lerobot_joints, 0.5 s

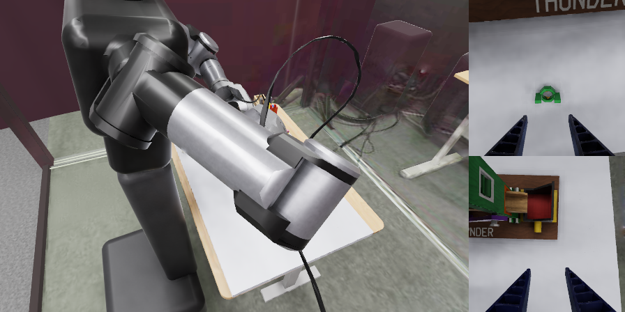R joints -54 -72 82 -142 -31 76 9, 256 -218 173, 37 -3 -93, -8 -100 0, 39. L joints -56 19 -80 -93 49 81 11, 211 -7 57, 0 0 -100, -18 -98 0, 46. Camera -19 -605 821, 26 64 -72, 92 -38 0
{"right_j1.pos": -53.8, "right_j2.pos": -72.3, "right_j3.pos": 82.0, "right_j4.pos": -142.3, "right_j5.pos": -31.3, "right_j6.pos": 75.8, "right_j7.pos": 9.2, "right_grip.pos": 37, "left_j1.pos": -55.7, "left_j2.pos": 19.3, "left_j3.pos": -80.4, "left_j4.pos": -93.2, "left_j5.pos": 48.6, "left_j6.pos": 80.9, "left_j7.pos": 10.8, "left_grip.pos": 44}

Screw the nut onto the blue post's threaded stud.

{"right_j1.pos": -53.8, "right_j2.pos": -72.3, "right_j3.pos": 82.0, "right_j4.pos": -142.3, "right_j5.pos": -31.3, "right_j6.pos": 75.8, "right_j7.pos": 9.2, "right_grip.pos": 38, "left_j1.pos": -54.5, "left_j2.pos": 17.5, "left_j3.pos": -81.8, "left_j4.pos": -87.9, "left_j5.pos": 47.4, "left_j6.pos": 77.3, "left_j7.pos": 12.7, "left_grip.pos": 45}
